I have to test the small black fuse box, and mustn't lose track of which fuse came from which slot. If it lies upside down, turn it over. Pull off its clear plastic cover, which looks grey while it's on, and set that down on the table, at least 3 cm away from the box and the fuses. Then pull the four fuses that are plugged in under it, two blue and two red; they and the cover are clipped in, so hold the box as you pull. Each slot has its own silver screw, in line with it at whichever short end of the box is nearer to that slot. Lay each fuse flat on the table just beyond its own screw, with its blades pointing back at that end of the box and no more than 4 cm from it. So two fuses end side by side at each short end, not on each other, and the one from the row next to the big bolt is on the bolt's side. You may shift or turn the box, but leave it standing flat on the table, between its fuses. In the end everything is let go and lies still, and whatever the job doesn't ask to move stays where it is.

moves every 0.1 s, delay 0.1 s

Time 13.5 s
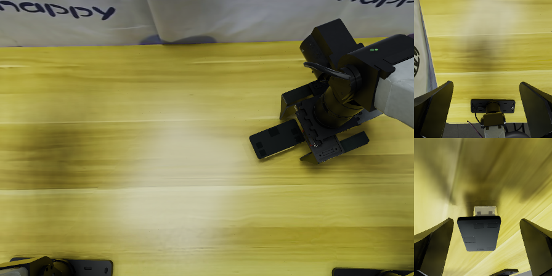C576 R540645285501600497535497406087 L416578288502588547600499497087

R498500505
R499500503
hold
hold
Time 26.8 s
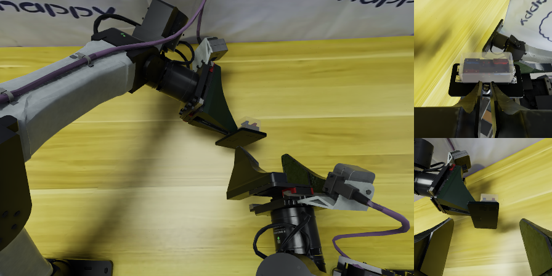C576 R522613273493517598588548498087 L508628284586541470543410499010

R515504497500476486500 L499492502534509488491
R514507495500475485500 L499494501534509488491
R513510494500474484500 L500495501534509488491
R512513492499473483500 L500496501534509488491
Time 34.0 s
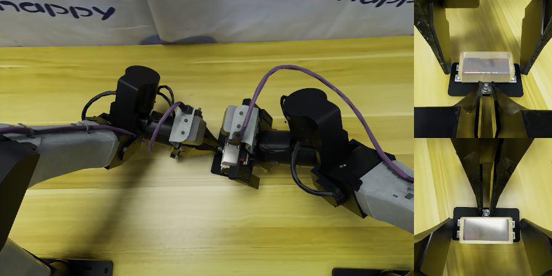C576 R504643279416551520523501597087 L504646279595523477477498403010

R501503499 L496513500497496505491
L496513500497496505491
L496513500497496505491
L496513501497496505491
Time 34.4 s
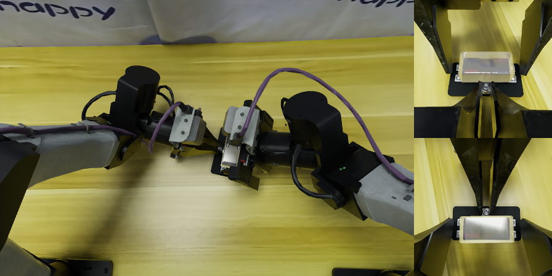C576 R504644279417551521525501597087 L504646279595523477477498403010

L496513500497496505491
L496513500497496505491
R501501500499500500460 L496513500497496505491
R501501500500500500460 L496513500497496505491
R500500500500500500460 L496513501497496505491
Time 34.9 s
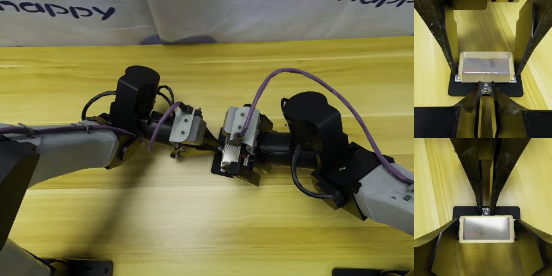C576 R504644279417551521525501597066 L504646279595523477477498403010

R500500499500500500460 L496513501497496505491
R500500499499500500460 L496513501497496505491
R500500499499500500460 L496512500497496505491
R499498500500499500490 L496512500497496505491
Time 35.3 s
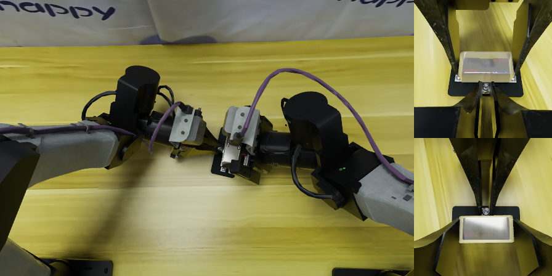C576 R504644279417551521525501597066 L504646279595523477477498403010

R498496501501499501490 L496513500497496505491
R497492502 L496513500497496505491
R497489502502499502490 L496513500497496505491
R498486501 L496513500497496505491
R498482501501499501490 L496513501497496505491
R499478500500500500490 L496513501497496505491
R500473499 L496513500497496505491
R500468499 L496512500497496505491
R500467500 L496513500497496505491
R500474501 L496513500497496505491
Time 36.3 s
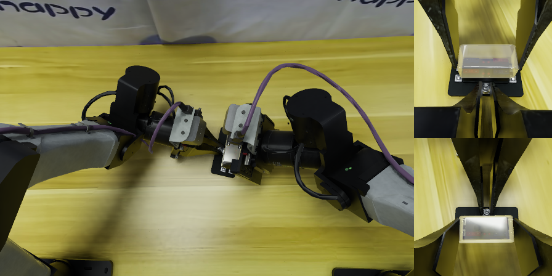C576 R504639279417552521525501597066 L504646279595523477477498403010

R499480501 L496513500497496505491
R499484501 L496512500497496505491
R498483502 L496512500497496505491
R498482503 L496512500497496505491
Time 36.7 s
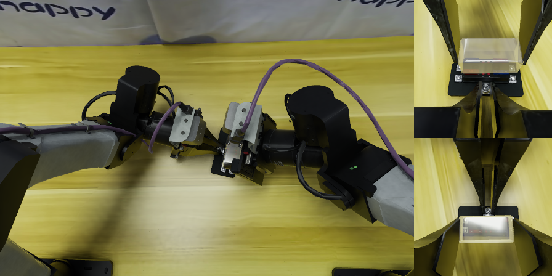C576 R505639278417553520525502597066 L504646279595523477477498403010

R498481504 L496512501497496505491
R497483504 L496512500497496505491
R498489503 L496512500497496505491
R500497501 L496512500497496505491
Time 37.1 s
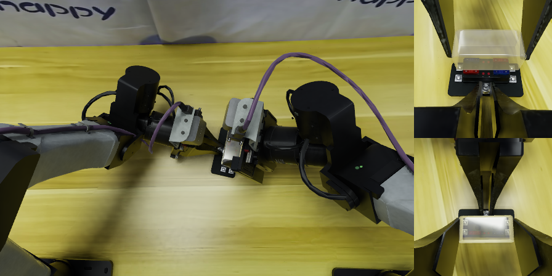C576 R504634279416551521525500597066 L504646279595523477477498403010

L496512501497496505491
L496512501497496505491
L496512500497496505491
L496512500497496505491
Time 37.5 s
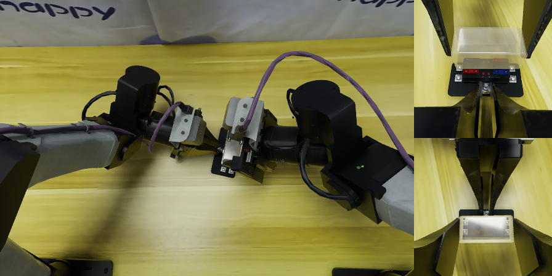C576 R504634279417551521525501597066 L504646279595523477477498403010

R507500499 L496512500497496505491
R515500497 L496512501497496505491
R528503493 L496512501497496505491
R540509489 L496512500497496505491
R539516485498498498490 L496512500497496505491
R534523483497496498490 L496512500497496505491
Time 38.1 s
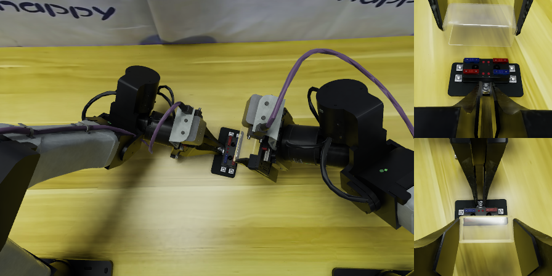C576 R514633279417550525529500596066 L504646279595523477477498403010

R528525482498495499490 L496512500497496505491
R526526483498495499490 L496512500497496505491
R522522484499495499490 L496512500497496505491
R513514487500495500490 L496512501497496505491
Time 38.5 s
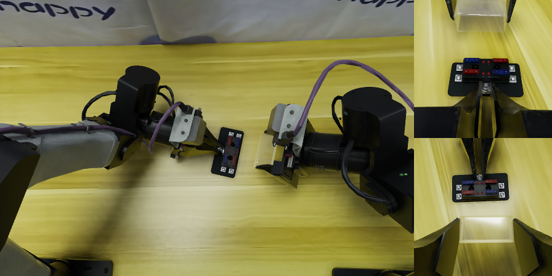C576 R522638277418552523528501596066 L504646279595523477477498403010

R508515488500495500490 L496512501497496505491
R506517488499496500490 L496512500497496505491
R506519490499497500490 L496512500497496505491
R506519492 L496512500497496505491
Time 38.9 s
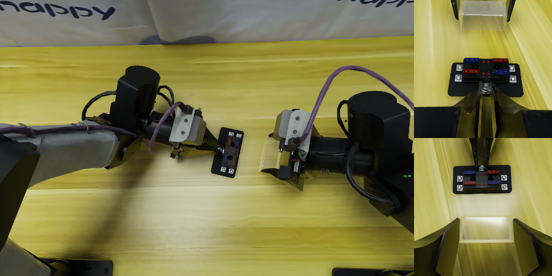C576 R523640275418552522527501596066 L504646279595523477477498403010

R505518494 L496512500497496505491
R503519495 L496512500497496505491
R503520495 L496512501497496505491
R502518495 L496512501497496505491
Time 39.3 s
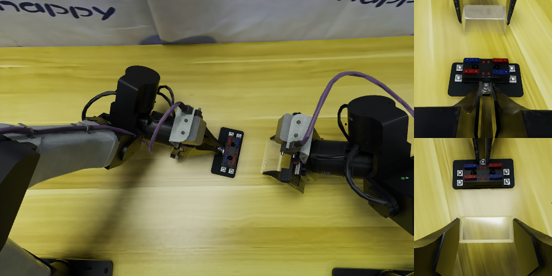C576 R524643275418552522526501596066 L504646279595523477477498403010

R502515495 L496512501497496505491
R502512495 L496512500497496505491
R502511495 L496512500497496505491
R503512494 L496512500497496505491
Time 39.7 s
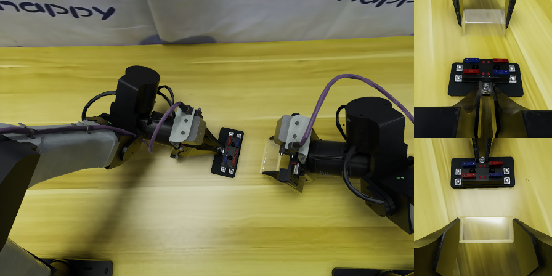C576 R524643275417552522526501596066 L504646279595523477477498403010

R503512493 L496512500497496505491
R502510494 L496512500497496505491
R500504497 L496512500497496505491
L496512500497496505491
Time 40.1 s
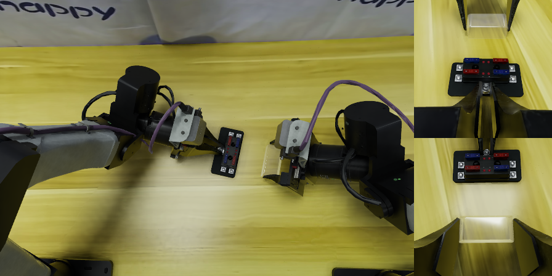C576 R524646274417552520525502597066 L504646279595523477477498403010

L496512500497496505491
L496512500497496505491
R501502499 L496512500497496505491
R501502499 L496512500497496505491
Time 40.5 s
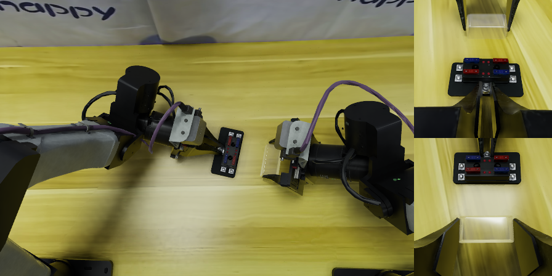C576 R524646274417551520524501597066 L504646279595523477477498403010

L496512501497496505491
L496512501497496505491
L496512501497496505491
R500500500500500500515 L496512500497496505491
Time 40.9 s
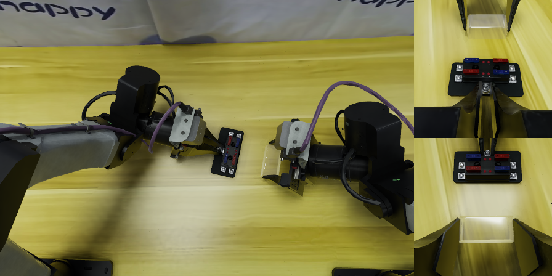C576 R524646274417551520524501597066 L504646279595523477477498403010

R501500500500500500515 L496512500497496505491
R500500500500500500514 L496512500497496505491
L496512500497496505491
L496512500497496505491
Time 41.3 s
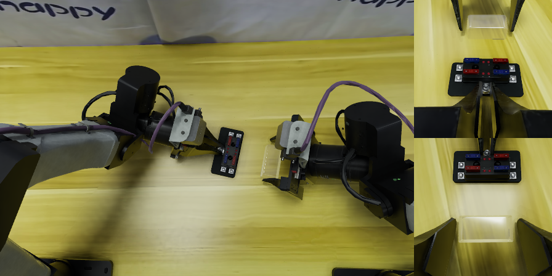C576 R524646274417551520524501597080 L504646279595523477477498403010

L496512500497496505491
L496512500497496505491
R500494500 L496512500497496505491
R500487500 L496512501497496505491
R497472501500500503500 L496512500497496505491
R494456504501500505500 L496512500497496505491
R484456513504500513500 L496512500497496505491
R477465517504500518500 L496512500497496505491
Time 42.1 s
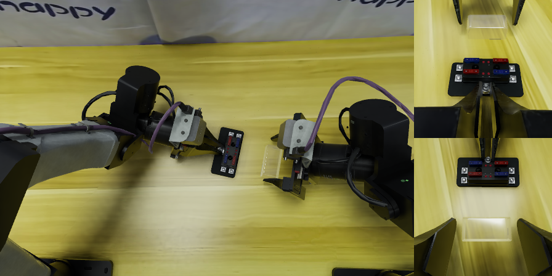C576 R523639275414547521523499597080 L504646279595523477477498403010

R481481512501501516500 L496512501497496505491
R479488512502501515500 L496512501497496505491
R479490512502501515500 L496512501497496505491
R479490513503501514500 L496512500497496505491
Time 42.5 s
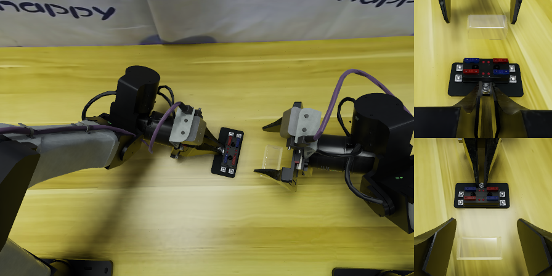C576 R518637279409535523525502597080 L504646279595523477477498403010

R479488511504500513500 L496512500497496505491
R481485509505500512500 L496512500497496505491
R484487507504500509500 L496512500497496505491
R486491505503500506500 L496512500497496505491
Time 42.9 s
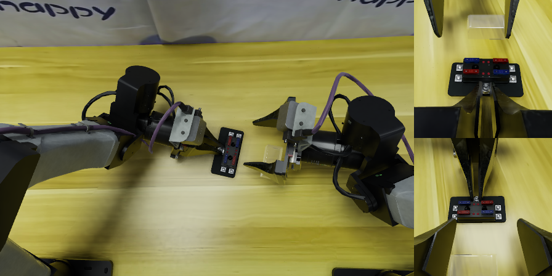C576 R514637281406526524525502597080 L504646279595523477477498403010

R486494503502500504500 L496512500497496505491
R487496503501500503500 L496512500497496505491
R488497504 L496512501497496505491
R491496506 L496512501497496505491
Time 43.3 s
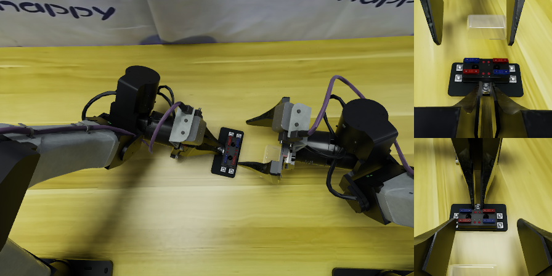C576 R511637281405524522523502597080 L504646279595523477477498403010

R493495507 L496512501497496505491
R494494507501502501500 L496512500497496505491
R495493507501502501500 L496512500497496505491
R495493507501502501500 L496512500497496505491
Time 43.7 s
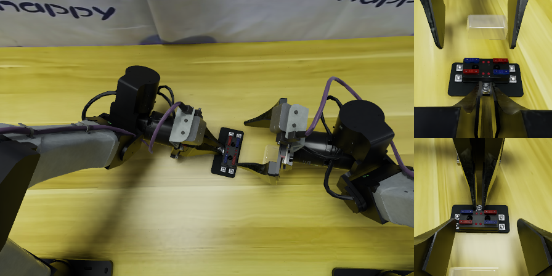C576 R511638281405523521523503597080 L504646279595523477477498403010

R495493507501502501500 L496512500497496505491
R495494507502502501500 L496512501497496505491
R497495507502502501500 L496512500497496505491
R499497505 L496512500497496505491
R500499503 L496512500497496505491
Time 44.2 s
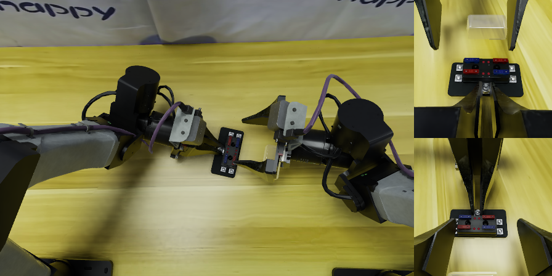C576 R509636282405522523524502597080 L504646279595523477477498403010

L496512501497496505491
L496512501497496505491
L496512500497496505491
L496512500497496505491
R500501500500500500460 L496512500497496505491
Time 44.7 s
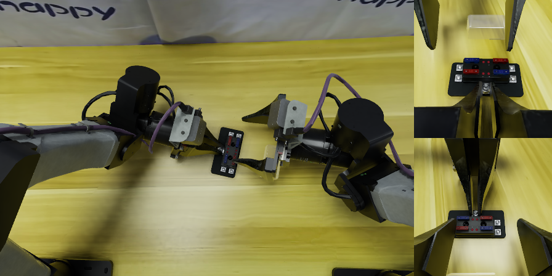C576 R509636282405522523524502597080 L504646279595523477477498403010

R499501500500500500460 L496512500497496505491
R499503500500500500465 L496512500497496505491
R499504500500500500489 L496512501497496505491
R499505500500500500494 L496512501497496505491
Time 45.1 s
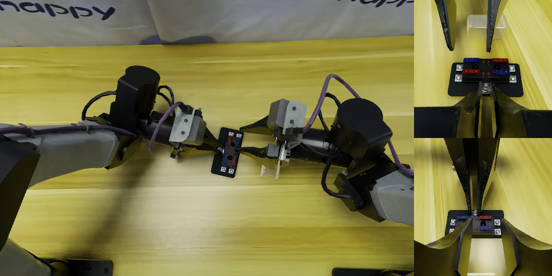C576 R509637283405522524525502597030 L504646279595523477477498403010

R498506500 L496512501497496505491
R498507500 L496512500497496505491
R499508499 L496512500497496505491
R499508499 L496512500497496505491
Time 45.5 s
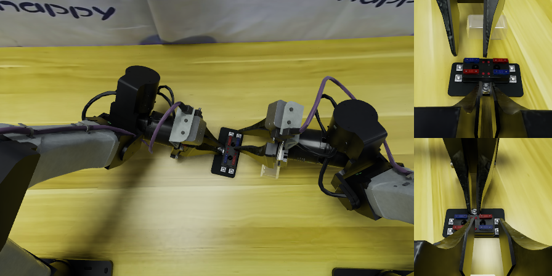C576 R509639283405523524525502597030 L504646279595523477477498403010

R500506499 L496512500497496505491
R500507498 L496512500497496505491
R500508498 L496512500497496505491
R501507497 L496512500497496505491
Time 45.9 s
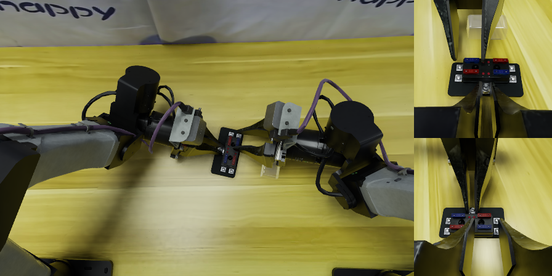C576 R509641284405522524525501597030 L504646279595523477477498403010

R501505497 L496512500497496505491
R501502496 L496512501497496505491
R501503496 L496512501497496505491
R501503495 L496512500497496505491
